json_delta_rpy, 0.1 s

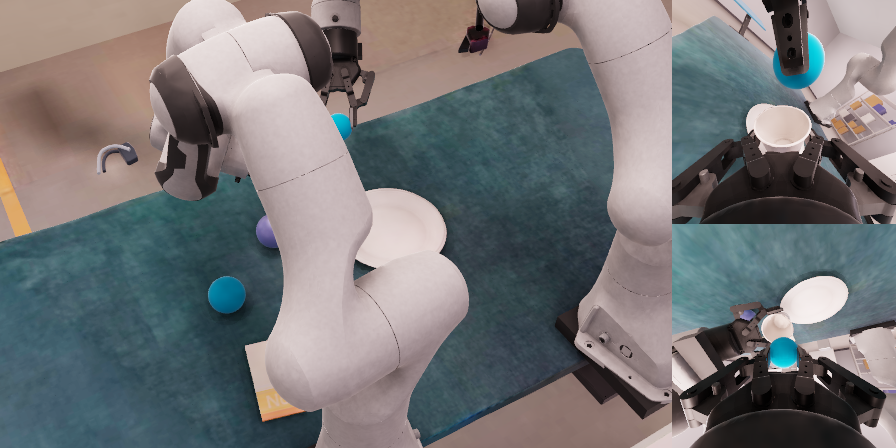R 510 -11 186, -69 38 -62, -52 -86 5, 37. L 459 23 97, -54 -77 -33, -72 23 65, 64. Camera -459 564 1118, 59 -35 -73, -51 -86 0

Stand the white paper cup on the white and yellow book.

{"right": {"grip": 0.01}, "left": {"position": {"x": -6.0, "y": 0.4, "z": 0.7}, "rotation": {"roll": 0.4, "pitch": 1.7, "yaw": -0.3}}}
